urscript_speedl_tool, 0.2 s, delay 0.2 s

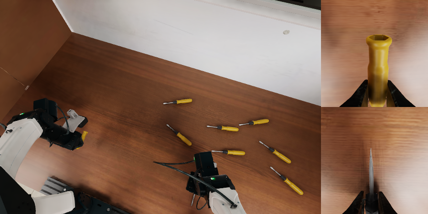R 142 752 1, -2 100 2, 94 2 -35, 13. L -332 699 157, 17 99 -2, 93 -16 -34, 17. Camera 771, 0 91 41, 100 0 0

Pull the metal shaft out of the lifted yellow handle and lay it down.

speedl(in_tool([0.004, -0.001, -0.179, 0.00, 0.00, 0.00]), a=5) # right
rq_move(185) # right
speedl(in_tool([-0.004, -0.006, 0.097, 0.00, -0.03, 0.02]), a=5) # left
rq_move(255) # left
